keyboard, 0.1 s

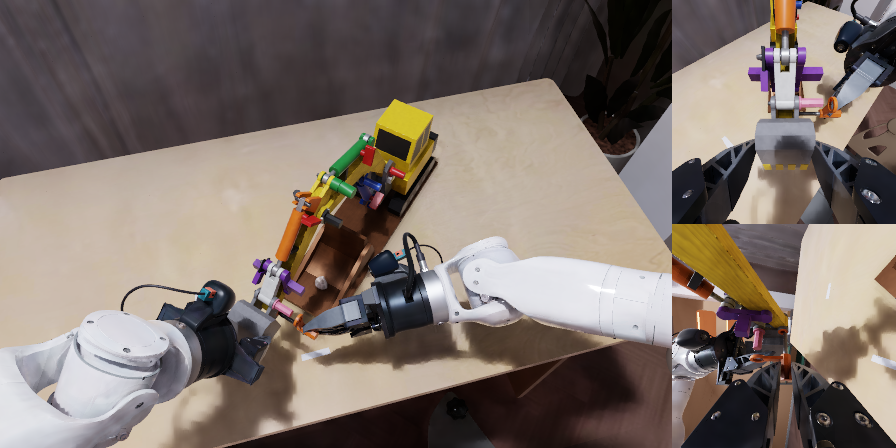R -28 680 258, -97 15 -19, 12 98 13, 11. L -121 663 252, 33 81 49, 84 -1 -55, 56. Camera 819, 0 84 54, 100 0 0

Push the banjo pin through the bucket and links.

R> a1 x11 L> x41
